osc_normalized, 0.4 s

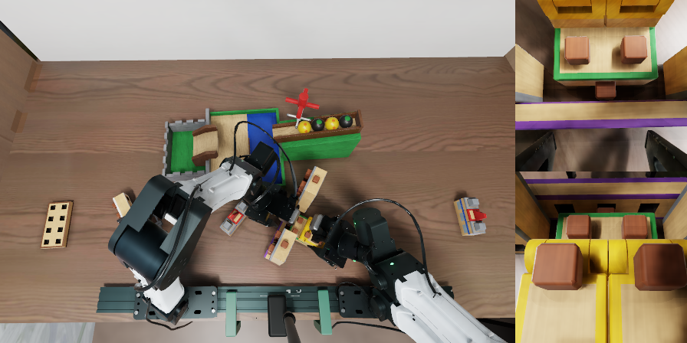R 160 -107 31, 32 60 -73, 88 -47 0, 63. L 217 -8 33, -26 -50 -83, -88 47 0, 57. Camera 60 37 806, 34 2 -94, 0 -100 -2

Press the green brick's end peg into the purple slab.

[0.020, 0.027, 0.013, 0.000, 0.000, 0.000, -0.08, 0.000, 0.000, 0.000, 0.000, 0.000, 0.000, -0.23]
